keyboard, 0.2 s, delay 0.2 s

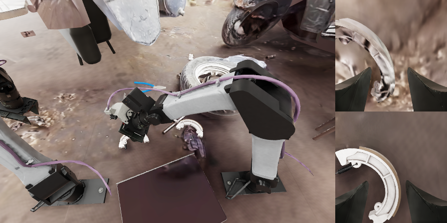R -130 526 282, -63 77 10, 17 1 99, 55. L -617 524 360, -43 90 1, 3 0 100, 54. Camera 551, 1 79 61, 100 -2 0

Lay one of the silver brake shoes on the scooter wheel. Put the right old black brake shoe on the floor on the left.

R> a1 x1 L> x1
